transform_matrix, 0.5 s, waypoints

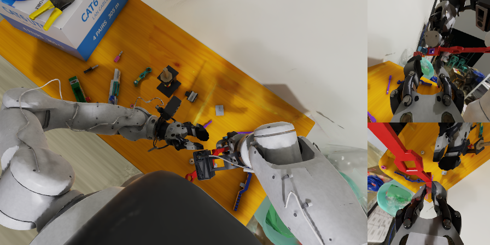R 334 -7 338, -5 29 -95, 62 76 20, 12. L 321 59 301, 33 -88 33, -90 -20 38, 32. Camera 182 20 1039, 19 16 -97, 63 -78 0
right matrix: -0.783 0.621 -0.045 0.334 0.583 0.757 0.294 -0.007 0.217 0.204 -0.955 0.338; gripper: 0.012
left matrix: 0.265 -0.904 0.335 0.321 0.422 -0.203 -0.884 0.059 0.867 0.375 0.327 0.301; gripper: 0.032

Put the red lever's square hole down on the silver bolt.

right matrix: -0.536 0.814 -0.224 0.335 0.704 0.577 0.414 -0.002 0.466 0.064 -0.882 0.328; gripper: 0.000
left matrix: 0.265 -0.904 0.334 0.320 0.422 -0.202 -0.884 0.059 0.867 0.375 0.328 0.301; gripper: 0.031
